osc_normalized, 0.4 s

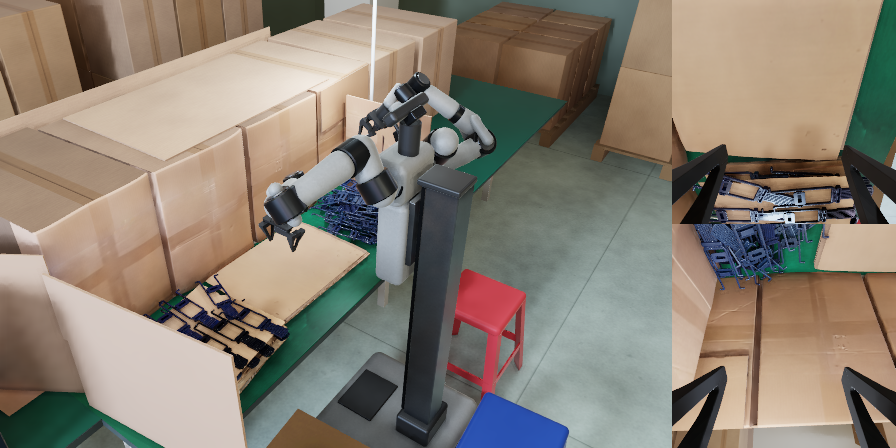R 281 -245 405, 59 4 -81, -1 100 4, 89. L 306 185 184, 3 1 -100, -100 -2 -3, 89. Camera -720 1282 1277, 49 -66 -56, -80 -60 0

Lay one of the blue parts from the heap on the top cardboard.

[0.003, -0.076, 0.226, 0.046, -0.134, -0.029, -0.98, -0.057, -0.224, 0.006, -0.044, -0.023, -0.199, -0.98]
